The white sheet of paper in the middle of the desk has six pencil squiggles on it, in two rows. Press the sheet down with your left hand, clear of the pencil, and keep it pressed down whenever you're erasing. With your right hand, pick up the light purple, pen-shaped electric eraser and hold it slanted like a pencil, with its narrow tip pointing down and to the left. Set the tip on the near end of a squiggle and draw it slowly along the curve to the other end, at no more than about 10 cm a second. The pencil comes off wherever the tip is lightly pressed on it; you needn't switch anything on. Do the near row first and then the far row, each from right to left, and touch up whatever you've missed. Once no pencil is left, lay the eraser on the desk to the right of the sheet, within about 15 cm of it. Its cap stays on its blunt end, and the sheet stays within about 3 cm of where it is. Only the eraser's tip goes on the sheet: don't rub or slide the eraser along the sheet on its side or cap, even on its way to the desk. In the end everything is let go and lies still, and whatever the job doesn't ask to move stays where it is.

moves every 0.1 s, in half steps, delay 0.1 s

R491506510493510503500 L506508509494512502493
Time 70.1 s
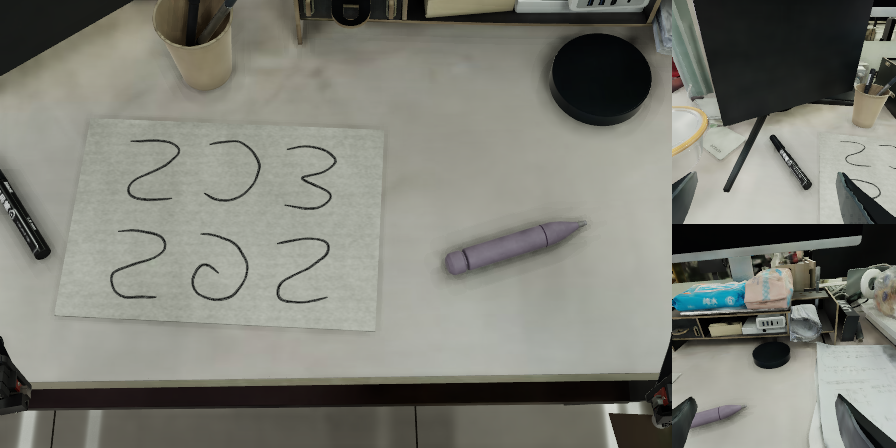C566 R573672313493506600600508506088 L417674311487510599599501513088

R480510521486518508500 L510514515490522506493
R482502526483530511494 L521512522490534508488
R485488532486538514494 L526506526491540510491
R482490535487540516493 L527504526492544512486
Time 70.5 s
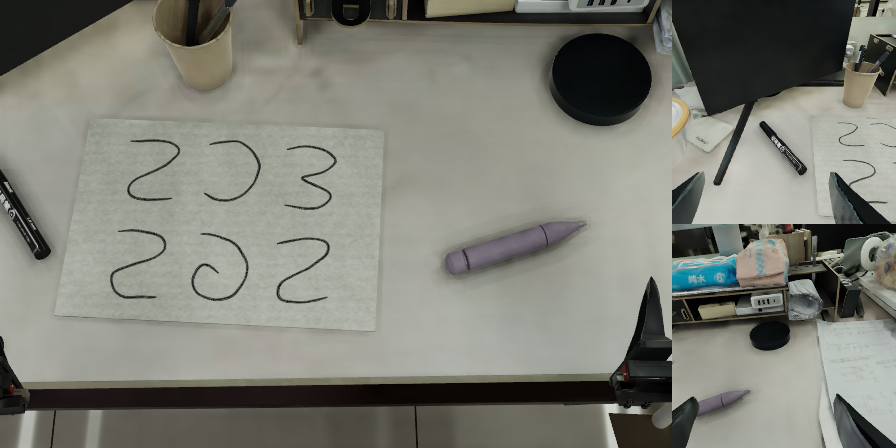C566 R568677316502521598599510496084 L418680314498520598600503501077

R481494533485540517500 L527502526492544512490
R478498532484538519495 L527504526492544512486
R478506530481536516500 L526506526492542512491
R477512529478536515495 L523510525492542512487
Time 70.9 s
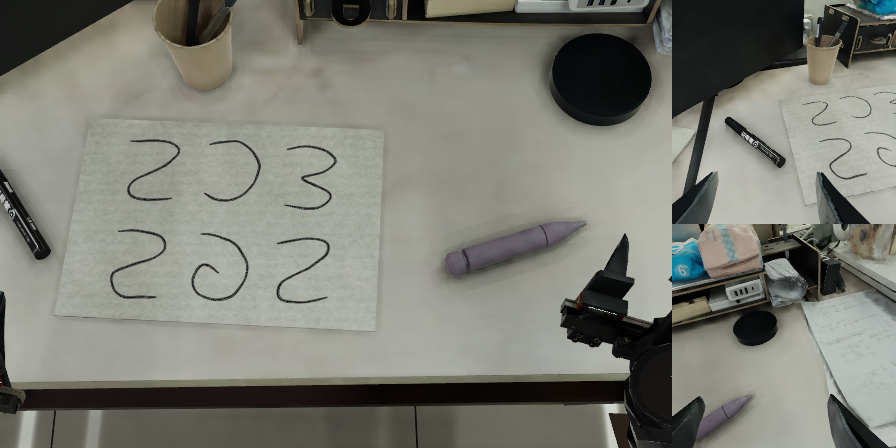C566 R562678323521535591595514472077 L422683318522530593597506475060

R477514529478536515500 L522512523492542512490
R478516526478536515494 L521514522492542512486
R477516524477536513500 L523518519489542511490
R478518521477536511495 L524520516487542511486
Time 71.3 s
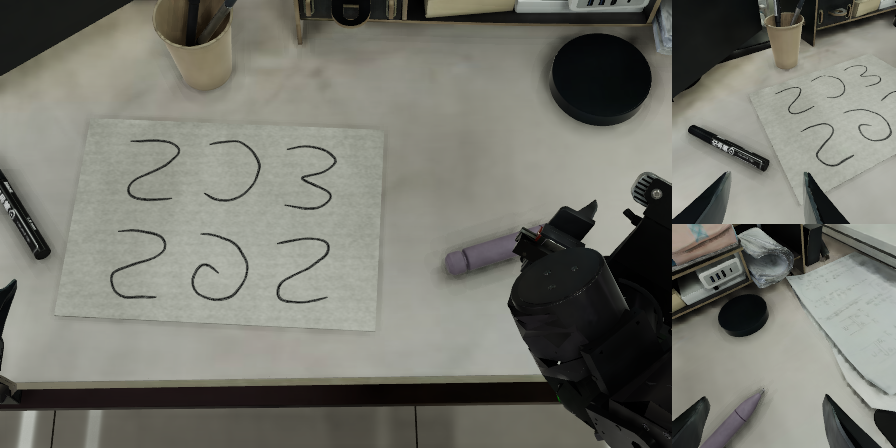C566 R556681330535551579586516451071 L425687323542540582587508452043

R480520521477536511500 L523522515487542510491
R480522521477536511495 L524524512487542510487
R478524520475534512500 L525526509486542508490
R481528516475534512495 L524526508486544508486
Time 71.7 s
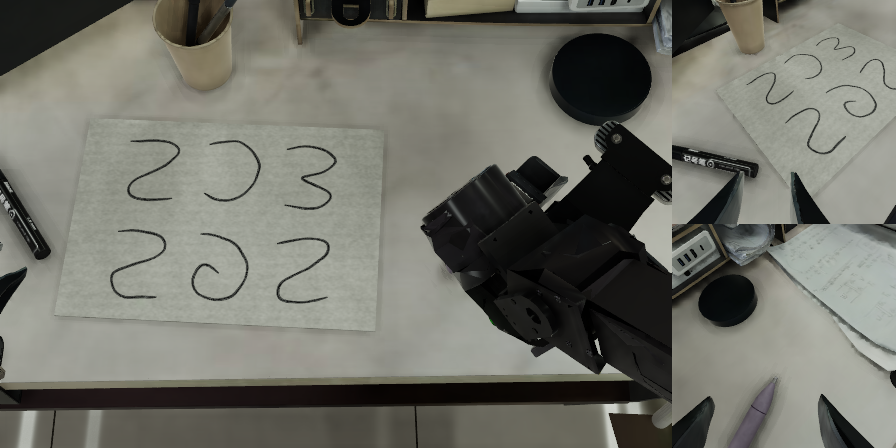C566 R550685335546565561572513432065 L427692328556551565573507432027

R482530514474532510500 L524526506485542506490
R493518505483522507500 L519514499492528501495
R496516500485520506500 L518510497492524501492
R494516502484518504500 L516510502492524501493
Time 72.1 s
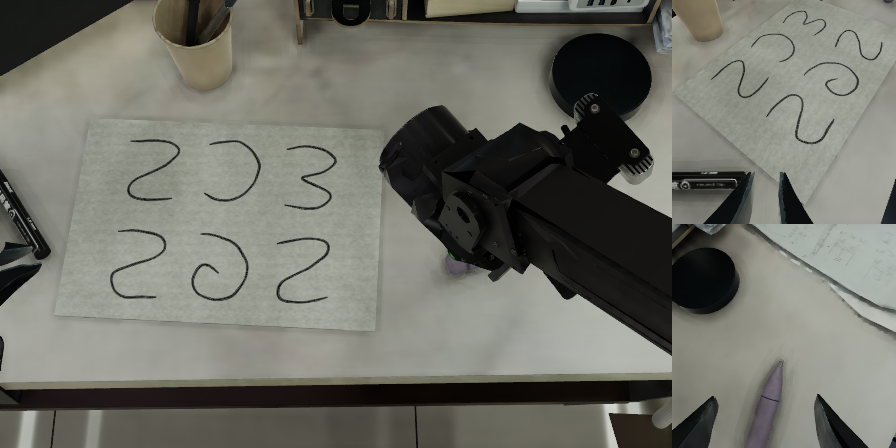C566 R546690338550575543558508419061 L430697330566559548556504417014

R494520502484518504500 L515512500492522501500
R500514500488514503500 L511510496492518501500
R501510497490512502493 L509506496494514502492
R503510497492510501493 L509506496494514502492
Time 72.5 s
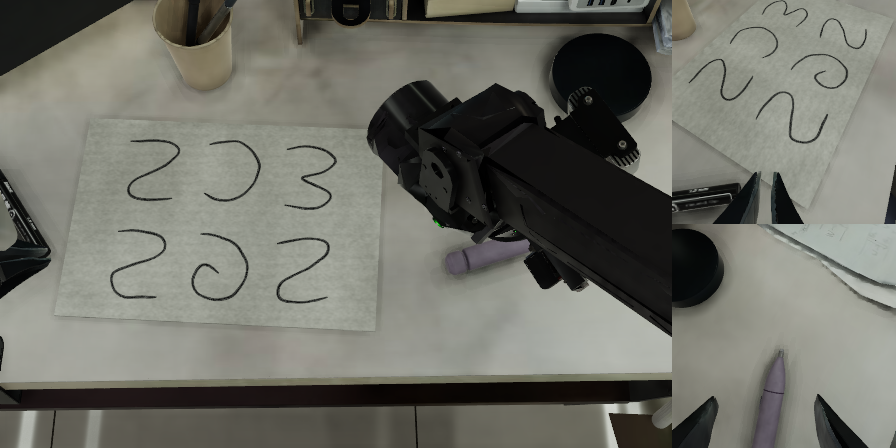C566 R544694340551580532549503413059 L431699331570562537546501411004

R503510497492510501500 L509508496494514500500
R503510497490510502500 L509508496494514500500
R503512497490512502500 L509506496494512500500
R505506496494508500500 L507502495496508500500
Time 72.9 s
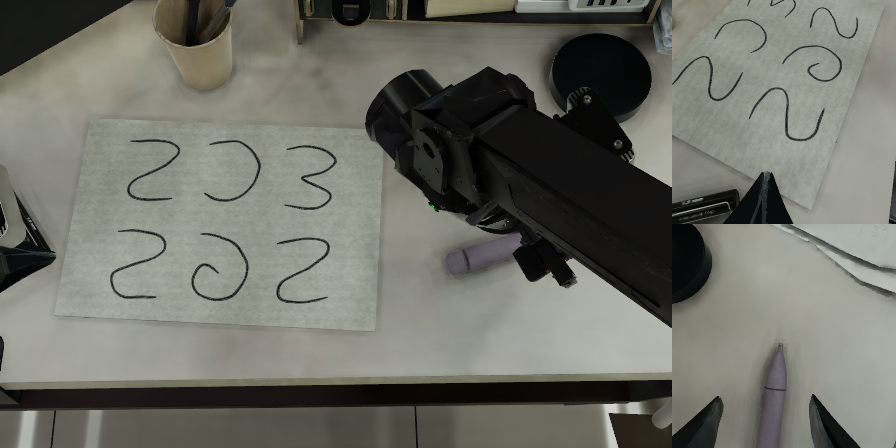C566 R543697340550583525544501410054 L432701332571564529538500408000

R505498496 L504498494
R505494496 L504496494
R505494496 L504496494
R505494496 L504496494
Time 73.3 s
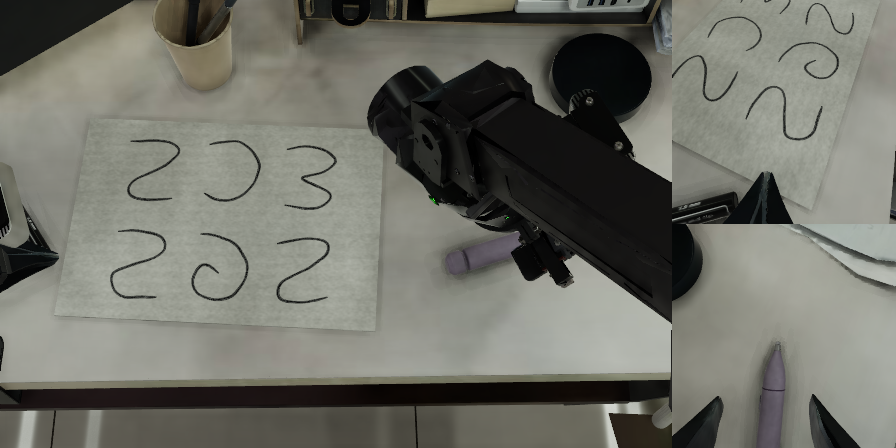C566 R544698340550583523542500409054 L432702332571565527536499407000

R505494496 L504496494
R504496499 L503496497
R502496499 L504496499
L502496499
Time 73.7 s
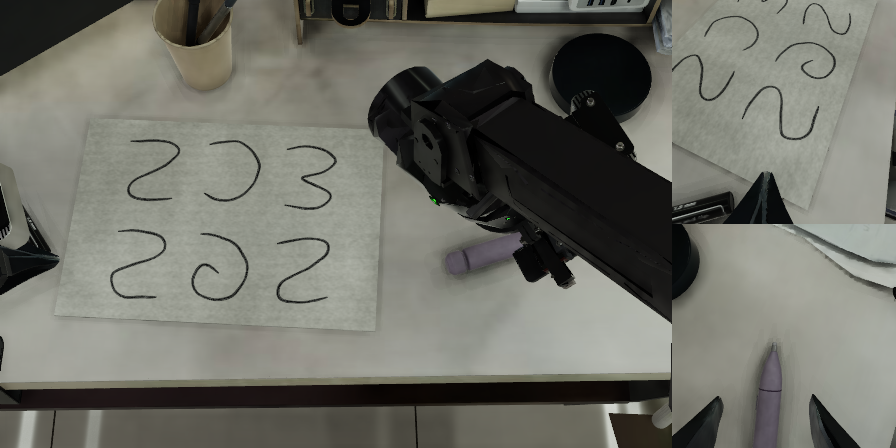C566 R544698340551583522541499409054 L433702331572565526536498407000

L503496501
L503496501
L501496502
R503520503505506485500 L505514502
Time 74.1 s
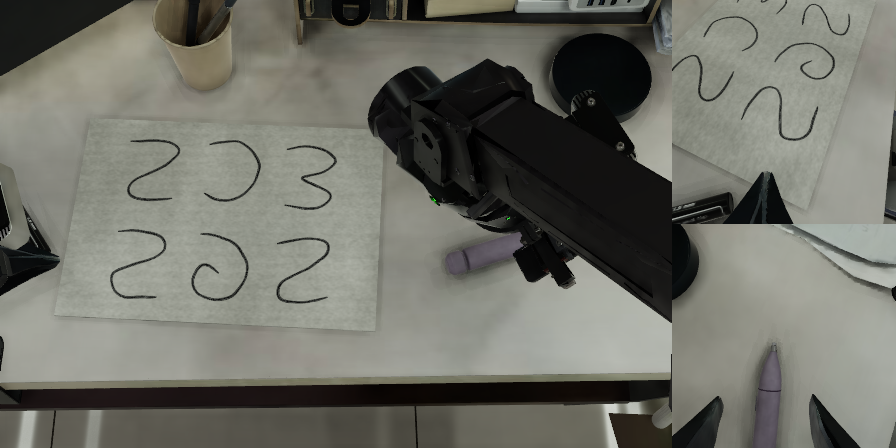C566 R544698340551583522541499409054 L433702331572565526536498407000

R503538503509512475500 L507530502
R504536499506508478500 L506528500
R502530499507508480500 L505526502
R503526503509508479500 L505526502
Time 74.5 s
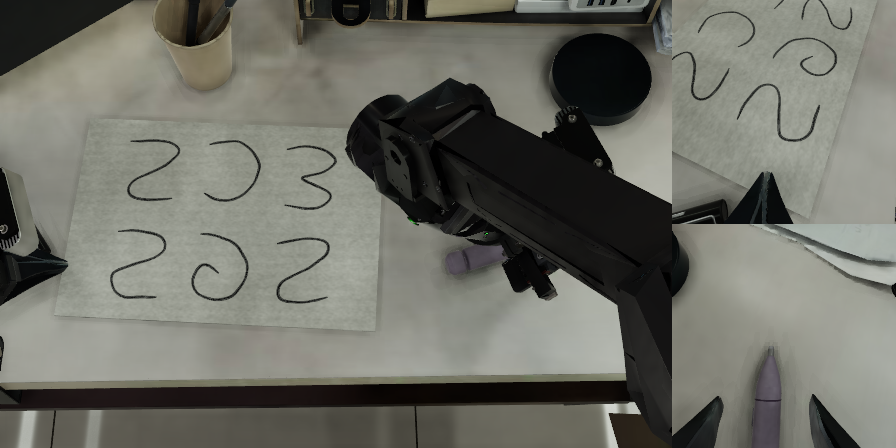C566 R544703340561576522536498407054 L434705331572564526535499406000

R506534498507508480500 L504528500
R503524497507506484500 L503522501
R503518501504504490500 L503520501
R502516499 L502520499
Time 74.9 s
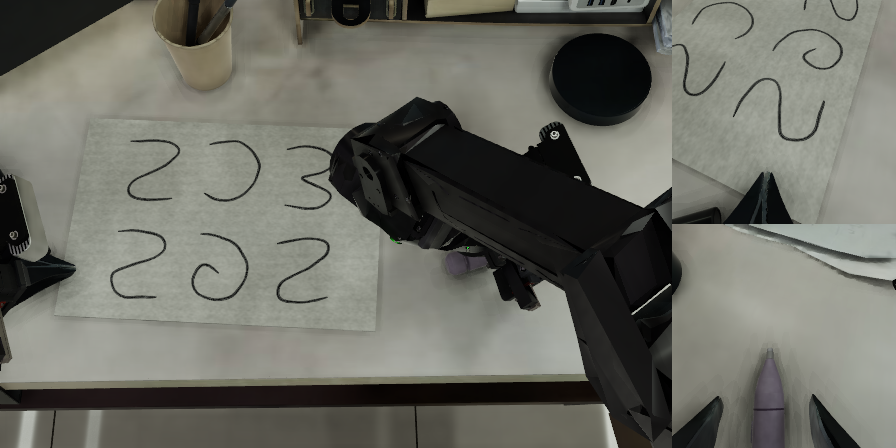C566 R545708341570568523532499405054 L435709331572564527535499406000

R501518497 L500520500
R501514497 L499516498
R501512497499500498489 L499516498
R501510497499500498489 L499518498
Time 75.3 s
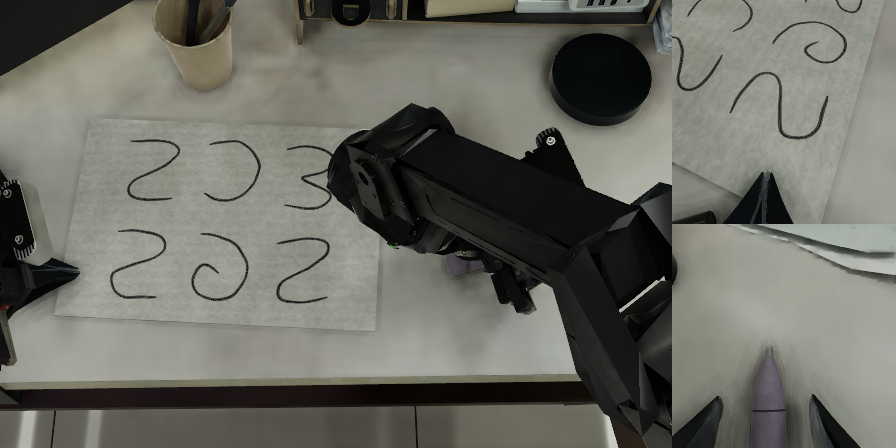C566 R545710341571567522531499405052 L435711331572564527535499406000

R501510497499500498494 L499518498
R501508497497498499460 L497518497
R501506497497498499460 L496518495495498504500
R501506497497500499470 L494518496493498505500
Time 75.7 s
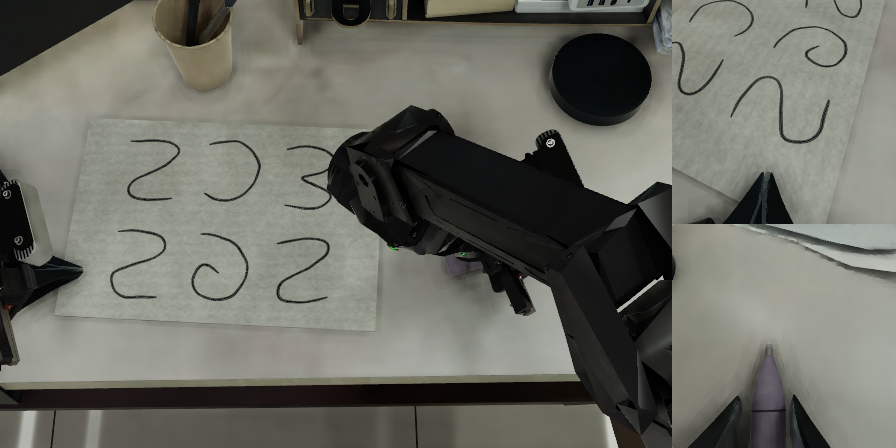C566 R545710341571567522531500405025 L435711332574562527535500406000

R501504497499500498480 L493518494493500505500
R501504497499500498480 L493518494494500507500
R499504498497500499480 L493518494494498507500
R499504498 L493516494497498508500
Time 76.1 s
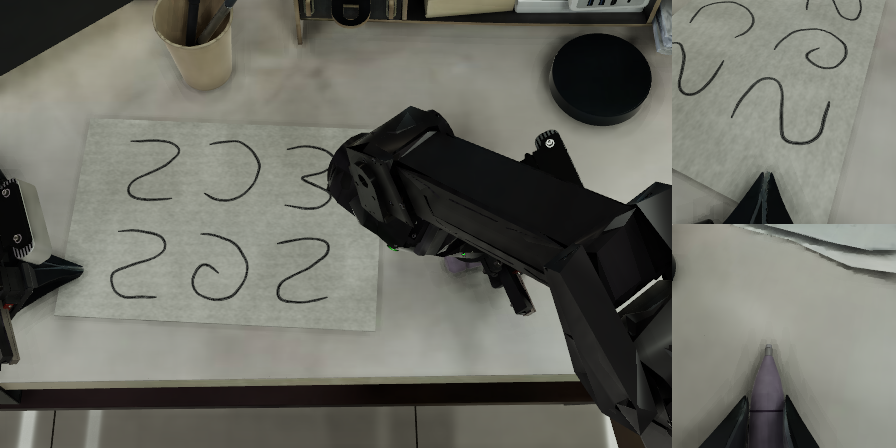C566 R545710341571567523531499405021 L436711332574561527535498406000

R501504497 L493516494497500508500
R499504498 L493516494495500509500
R499504498 L493516494495500509500
L493516494494500507500
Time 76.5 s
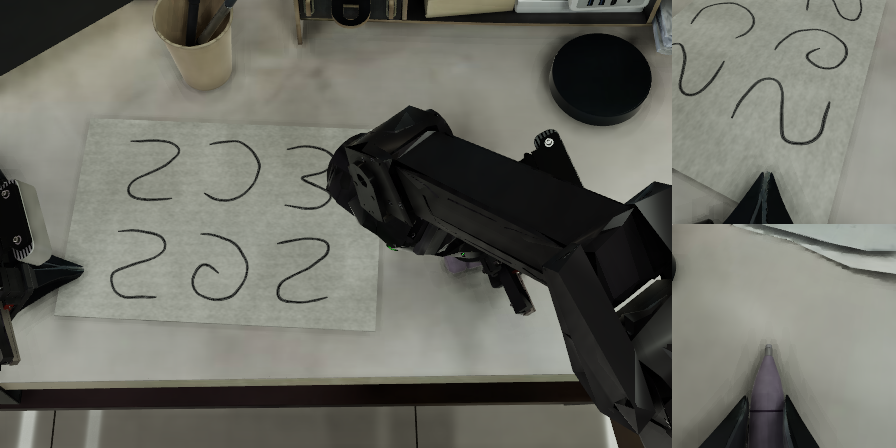C566 R545710341571566522531499405021 L436711332575561528536499407000

L493516494495500509500
L493516494495500509500
L493516494495500509500
R499488498494494502490 L493516494495500509500
R497474497488488503490 L493516494495500509500
R492462497480476504490 L493516494495500509500
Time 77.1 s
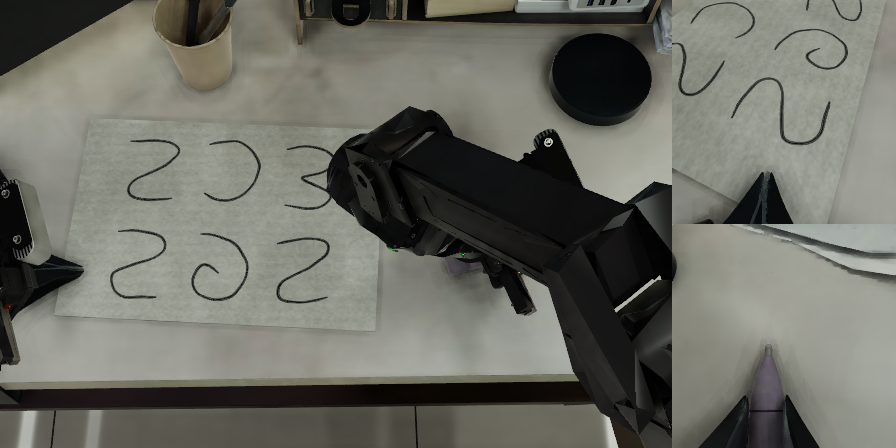C566 R545710340571567522533497405021 L436711332575561528536499407000

R489450500475468503490 L493516494495500509500
R488450503475462503490 L493516494495500509500
R488458503475462501490 L493516494495500509500
R486464503477460501490 L493516494495500509500
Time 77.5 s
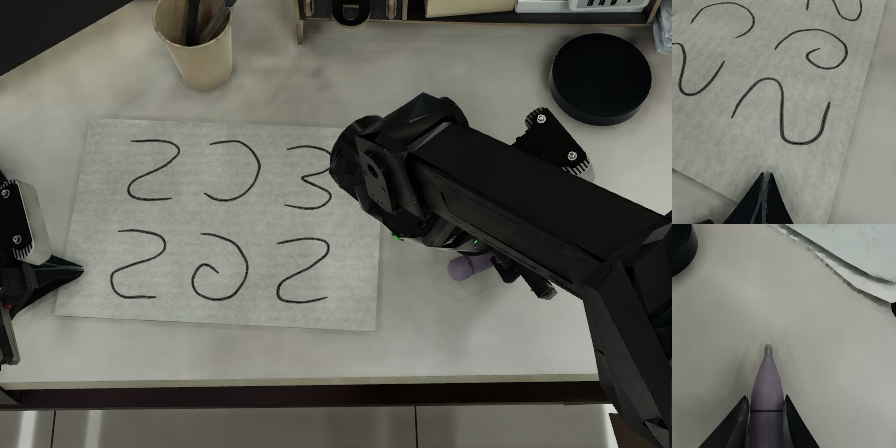C566 R543705339565573522549483415021 L436711332575561528536499407000

R486466501477458503490 L493516494495500509500
R484468502479458502490 L493516494495500509500
R482472503481458501490 L493516494495500509500
R481476501481458501490 L493516494495500509500
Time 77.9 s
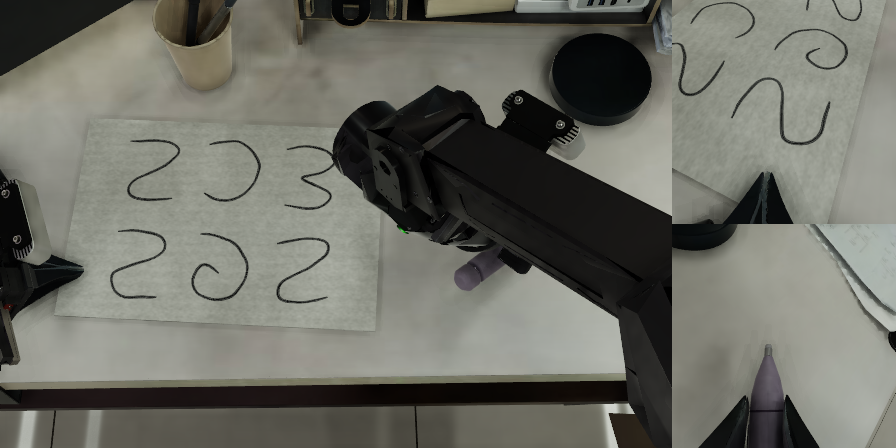C566 R541701338557578525568471433021 L436711332575561528536499407000

R481476501484456502490 L493516494495500509500
R480480504484456502490 L493516494495500509500
R478482504486456501490 L493516494495500509500
R477484503487456501490 L493516494495500509500
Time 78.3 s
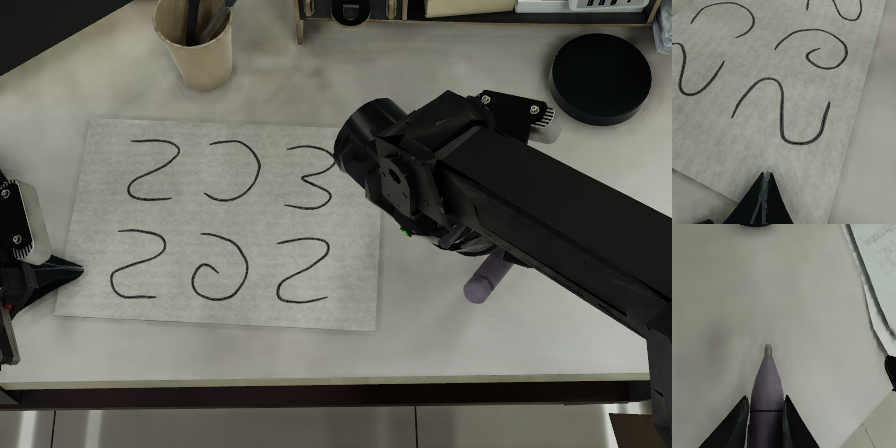C566 R538700337550582527583463458021 L436711332575561528536499407000

R477482503487454501490 L493516494495500509500
R477484503489454500490 L493516494495500509500
R477484503489454500490 L493516494495500509500
R475484503491454499490 L493516494495500509500
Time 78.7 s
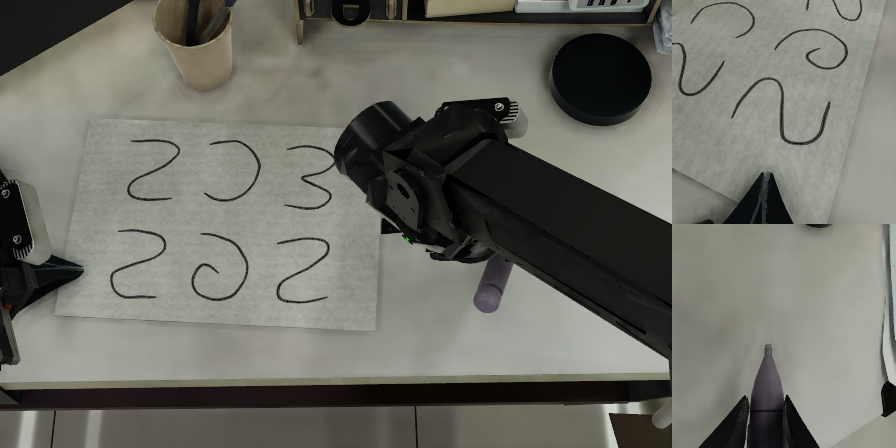C566 R535699336543585529590461483021 L436711332575561528536499407000

R475484503494454500490 L493516494495500509500
R474484504494454500490 L493516494495500509500
R474484504496454500490 L493516494495500509500
R474484504497454499490 L493516494495500509500
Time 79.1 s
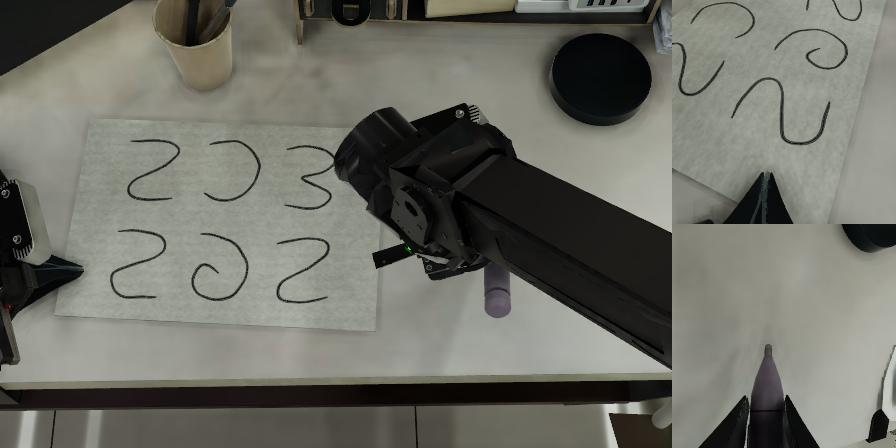C566 R531700335533588533590460516021 L436711332575561528536499407000

R474484504497452499490 L493516494495500509500
R472484505498452501490 L493516494495500509500
R472484505500452500490 L493516494495500509500
R471482503502452499490 L493516494495500509500
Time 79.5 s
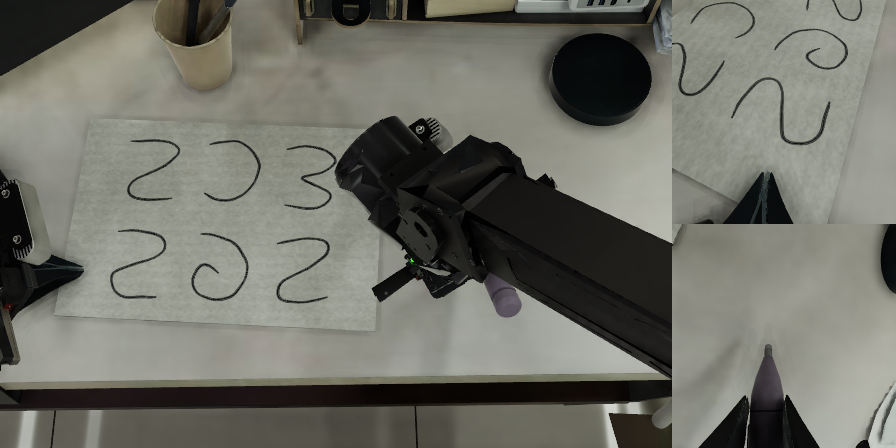C566 R528700334524590536581461543021 L436711332575561528536499407000

R471482503501452497490 L493516494495500509500
R470482505504452499490 L493516494495500509500
R472484505506454498490 L493516494495500509500
R469482504506454498490 L493516494495500509500
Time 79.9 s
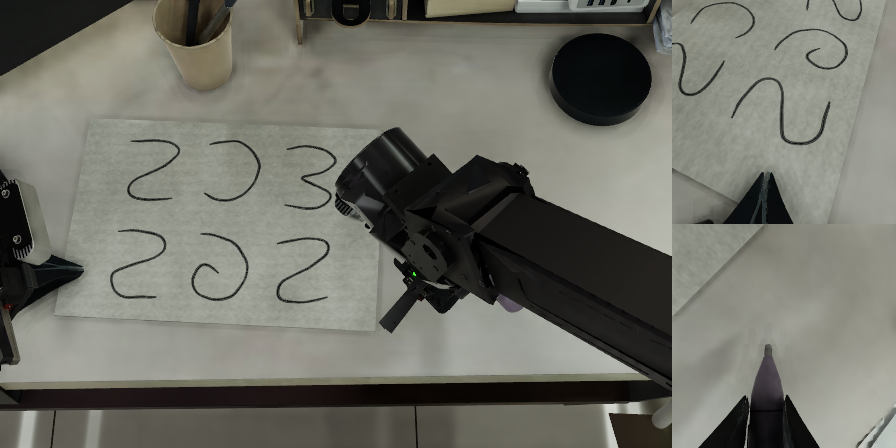C566 R524700332516591539564461566021 L436711332575561528536499407000

R469482504507452497490 L493516494495500509500
R470482505507452497490 L493516494495500509500
R470480505510452498490 L493516494495500509500
R470480505510454498490 L493516494495500509500
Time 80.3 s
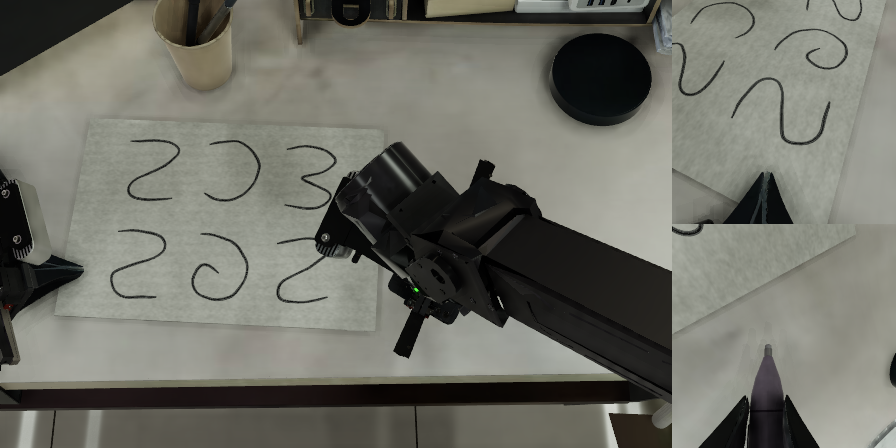C566 R520700331507591542540459582021 L436711332575561528536499407000

R467482504512454497490 L493516494495500509500
R468482506512454497490 L493516494495500509500
R467482504514452497490 L493516494495500509500
R470480505516454496490 L493516494495500509500
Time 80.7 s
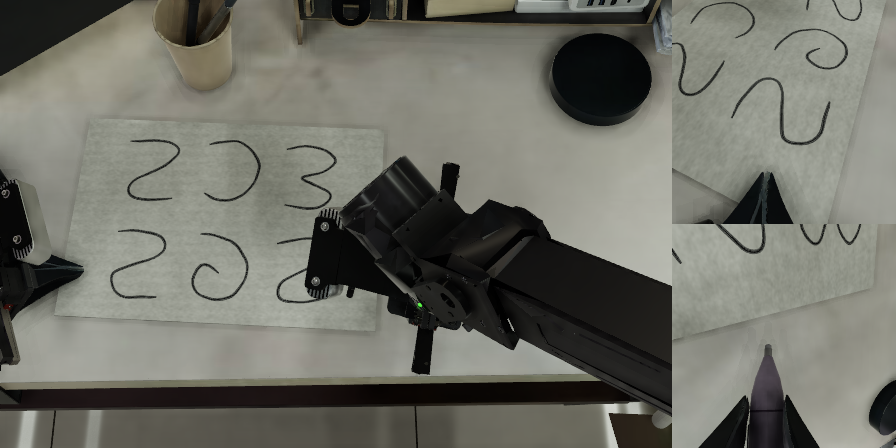C566 R516701330498590544514457589021 L436711332575561528536499407000

R468480506516454496490 L493516494495500509500
R468480506516454498490 L493516494495500509500
R470480505518454497490 L493516494495500509500
R470480505520454496490 L493516494495500509500
